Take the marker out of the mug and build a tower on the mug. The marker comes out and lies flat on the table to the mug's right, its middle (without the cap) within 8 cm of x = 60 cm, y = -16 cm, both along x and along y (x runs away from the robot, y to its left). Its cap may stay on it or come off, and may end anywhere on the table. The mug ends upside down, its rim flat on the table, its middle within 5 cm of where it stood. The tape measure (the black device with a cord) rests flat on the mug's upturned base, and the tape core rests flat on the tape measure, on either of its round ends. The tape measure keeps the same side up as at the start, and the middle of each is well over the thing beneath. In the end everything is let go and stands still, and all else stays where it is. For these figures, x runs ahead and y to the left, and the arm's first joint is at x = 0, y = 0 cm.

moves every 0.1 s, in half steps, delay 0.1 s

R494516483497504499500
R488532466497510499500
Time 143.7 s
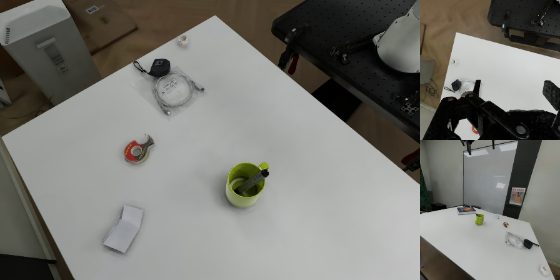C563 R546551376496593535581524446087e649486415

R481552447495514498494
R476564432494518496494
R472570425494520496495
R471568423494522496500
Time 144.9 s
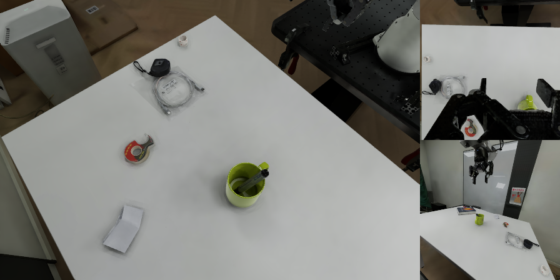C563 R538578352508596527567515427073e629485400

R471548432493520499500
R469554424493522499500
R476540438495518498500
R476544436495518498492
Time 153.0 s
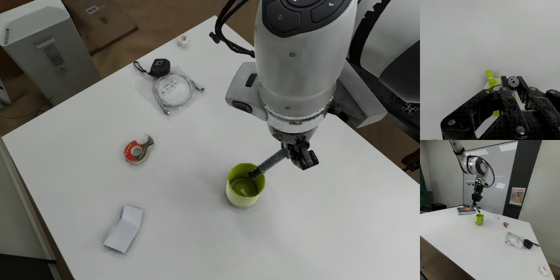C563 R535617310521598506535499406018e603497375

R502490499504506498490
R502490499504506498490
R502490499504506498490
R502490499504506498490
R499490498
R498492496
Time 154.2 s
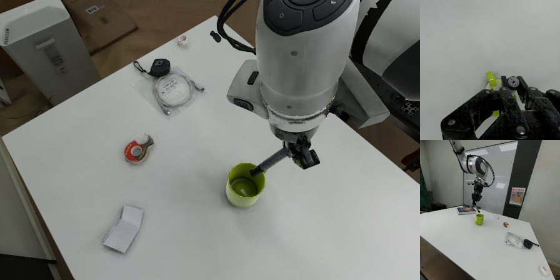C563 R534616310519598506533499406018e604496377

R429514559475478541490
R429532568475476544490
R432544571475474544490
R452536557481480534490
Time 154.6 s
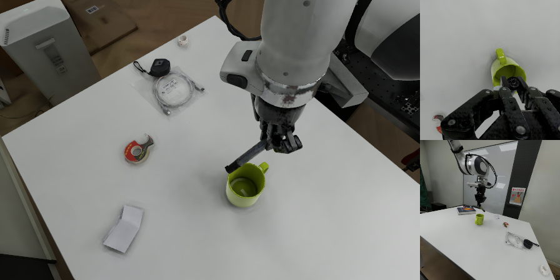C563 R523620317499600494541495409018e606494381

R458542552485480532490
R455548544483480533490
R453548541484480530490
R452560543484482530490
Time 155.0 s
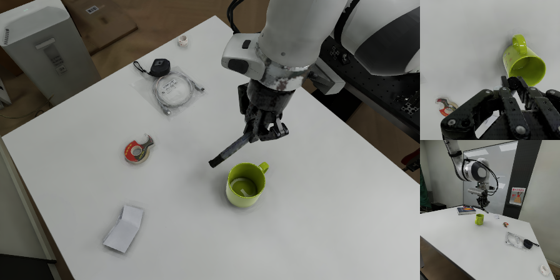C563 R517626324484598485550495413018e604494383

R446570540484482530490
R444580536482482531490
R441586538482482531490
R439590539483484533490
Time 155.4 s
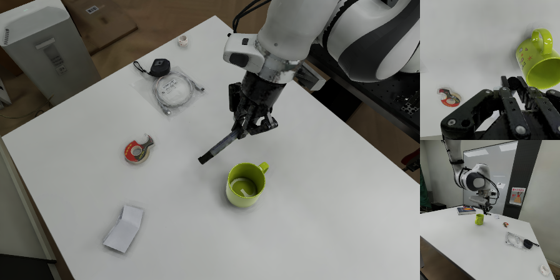C563 R511635329472593475557495418018e596498386

R435590541483484533490
R451568526487488524490
R452568519487488524490
R448566517486486527490
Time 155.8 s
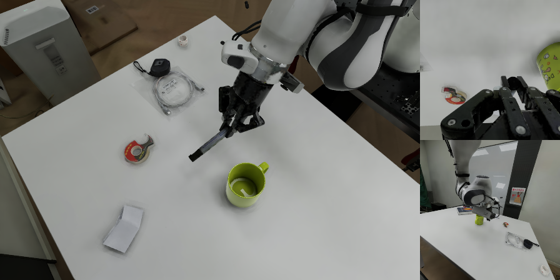C563 R506645335464588468561497421018e583506393

R444564514485486528490
R447568515486490522490
R451568513487492520490
R457562503490494516490
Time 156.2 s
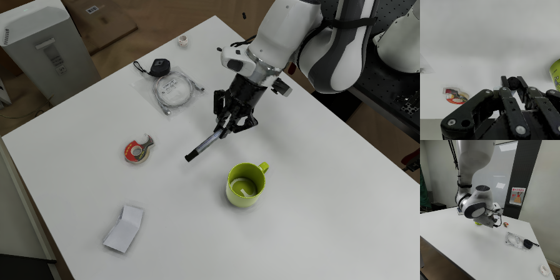C563 R502655339457582461566499425018e571518400

R465556497493496512490
R471550494495496512490
R473548495498496510490
R475534499498498510490
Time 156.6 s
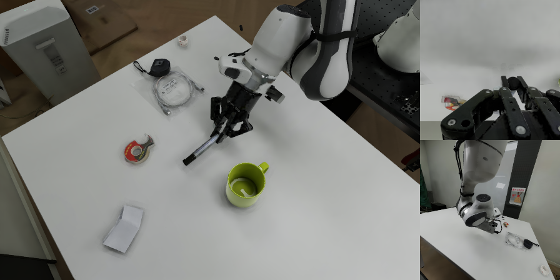C563 R500662338456579458567498426018e566526403

R475524503500498509490
R476514505500498509518
R477510507500498509518
R479508508502498508518
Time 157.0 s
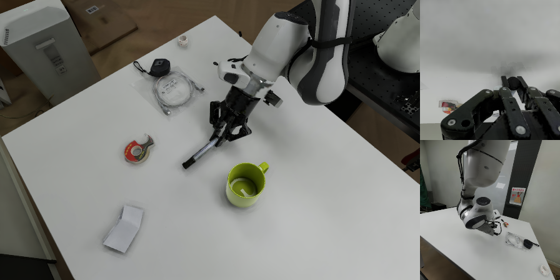C563 R500664337456579457567498426026e564529403

R482508509501498506511
R482510509501498506500
R482510509501498506500
R482510509501498506500
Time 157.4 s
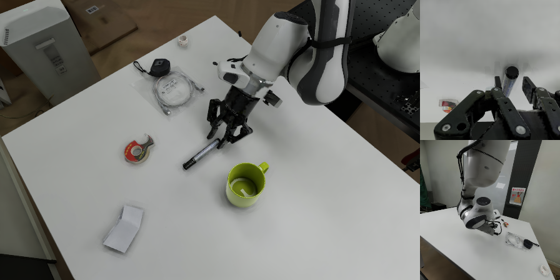C563 R499664337456579457567498426037e564529403

R482510509501498506500
R482510509501498506500
R485510510501498506500
R490508507
R495506503
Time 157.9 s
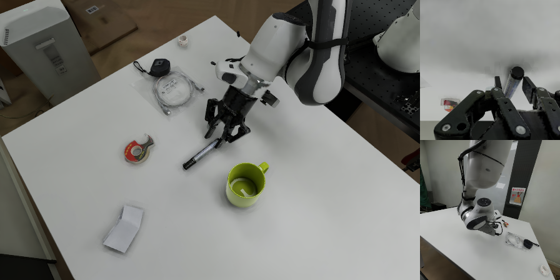C563 R498665338454578457568500427037e563530404

R499480503
R502456504
R519420502502500499500
R536388500505502496500
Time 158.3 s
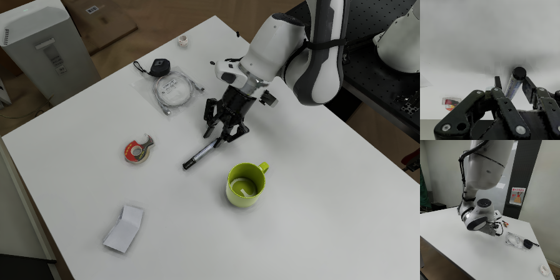C563 R497664338453577457568500427037e564530404

R568390489511502486506
R593406481516502479506
R604424476519504475500
R610436471521506474500
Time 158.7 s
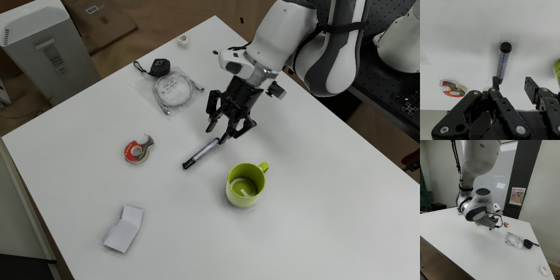C563 R503651334457581459569501428043e573516399

R610442471523506473500
R605446478522506476500
R601444479522508476508
R601442479522508476508
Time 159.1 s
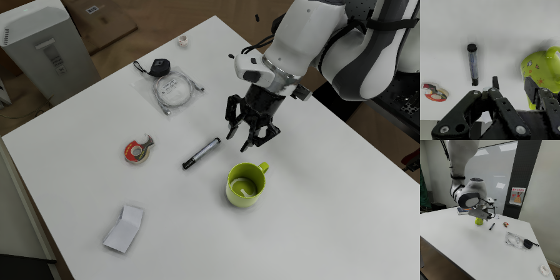C563 R514647327465588466570500429044e584506389

R599444478520510477506
R578450486512508483500
R571466485508510485500
R564484493508510485500
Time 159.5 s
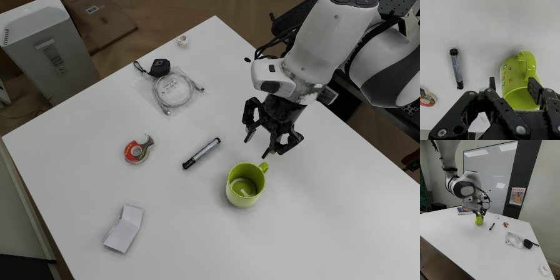C563 R525641321473593475570501429050e599498378

R560494495510510484500
R556496488508508485500
R549492487507506488500
R534496492504506489500
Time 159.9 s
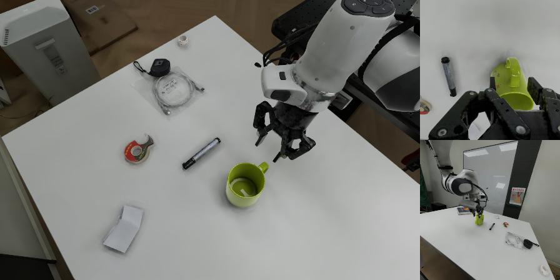C563 R531642320477595480569502428050e604497374

R522498496503506492500
R515502499501506493500
R511508499501506493500
R509512496501506493500
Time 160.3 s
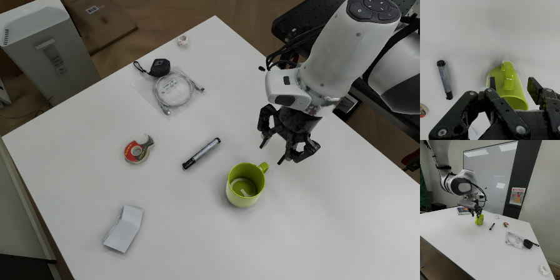C563 R532643319478596481569502427050e605497373

R509514496499506494500
R508512494499506494500
R508506494499506494500
R508502494498506496500
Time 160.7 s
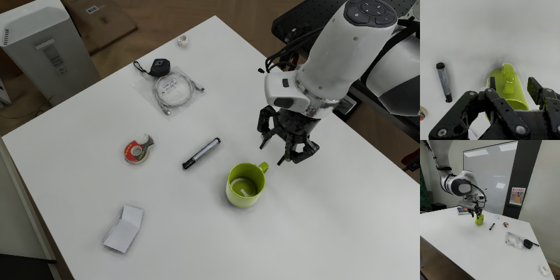C563 R532644319479596482569502427050e605497372

R508500494498506496500
R508500494498506496500
R508500494498506496500
R508500494498506496500
R508500494498506496500
R508500494498506496500
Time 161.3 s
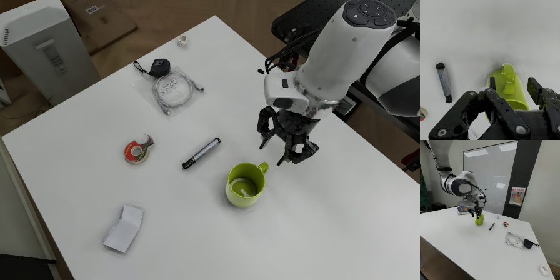C563 R532644319479596482568501427050e604498372

R508500494
R507500496
R505500497
R504500498
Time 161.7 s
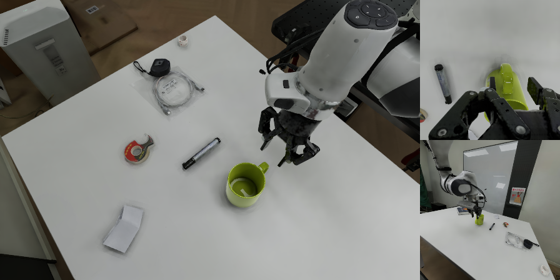C563 R533644319479596482567501426050e605498372

R504500498
R504500498
R504500498
R504500498
R504500498
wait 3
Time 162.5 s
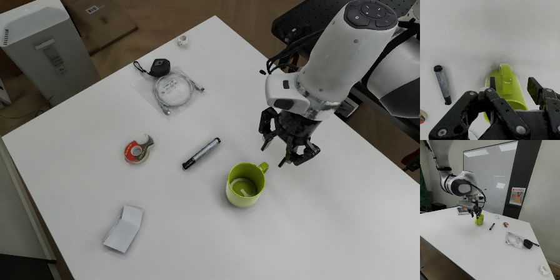C563 R533644319480596482567500425050e604498372

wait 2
R496520497
R493540495
R487562491
R478576491
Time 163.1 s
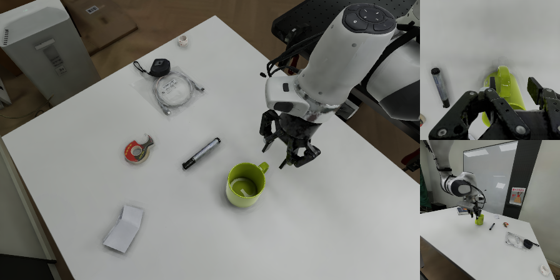C563 R534648318481597482566499425050e602500370

R471570492
R472558493
R474544493498496505500
R479534493498496505500
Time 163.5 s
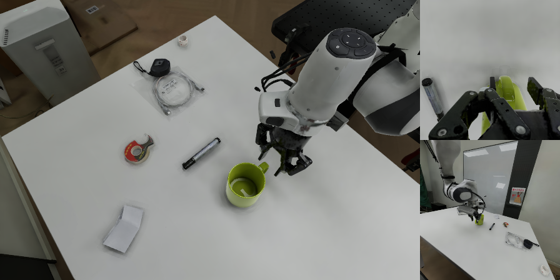C563 R533657317482597483565499424050e597505367

R480520496498494505500
R483510497498494505500
R485504501499494507500
R487500502499494507500
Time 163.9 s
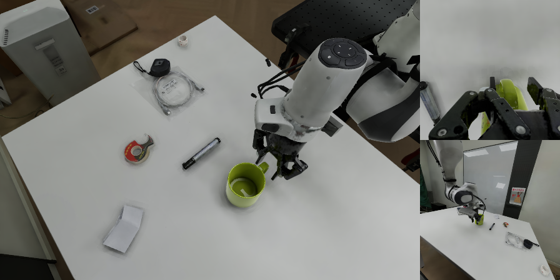C563 R532659316483597483565498424050e594507365

R487500502499494507460
R488500503499496507460
R490500503499496507460
R490500503499496507462
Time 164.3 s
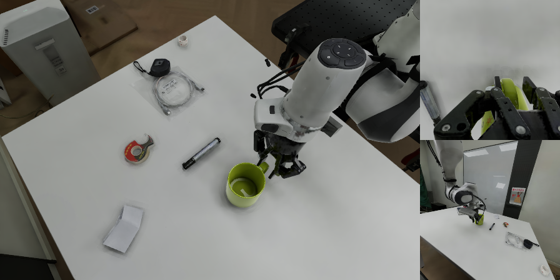C563 R532659316482597483566498424027e594507365

R490500503499496507472
R490500503499496507482
R490500503499496507481
R491500504498496505481
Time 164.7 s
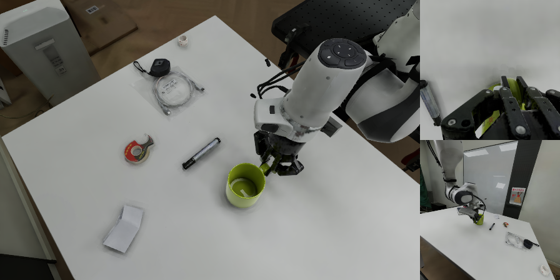C563 R531659316481597482566499425018e594508365

R495500503
R497500504
R500500504
R500498504
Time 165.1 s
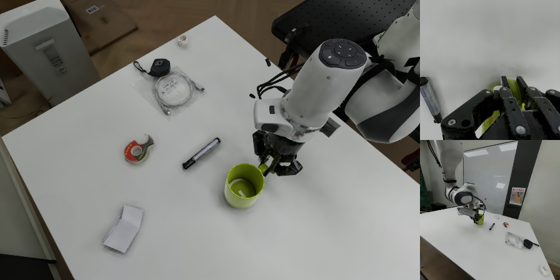C563 R530660316480596482567499425018e594508364

R504482500507508492490
R509466496514518482490
R513452489520528472490
R519438484522536467490
R520434481523540464490
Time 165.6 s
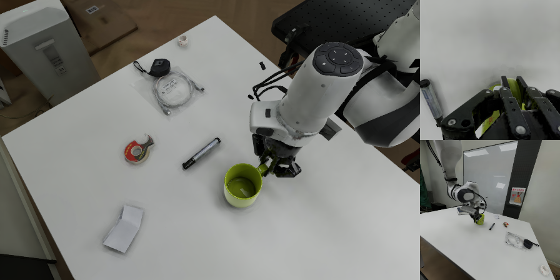C563 R531657315489599491560499420018e599507362

R516432483522540463490
R508434485520540464490
R502434486520540464490
R498440487520540464490
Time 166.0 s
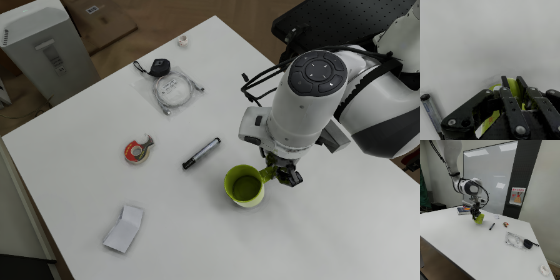C563 R534650311507600500544497410018e602506360

R497446484519540462490
R493456481516542461490
R488464479516542459490
R484468481515542457490
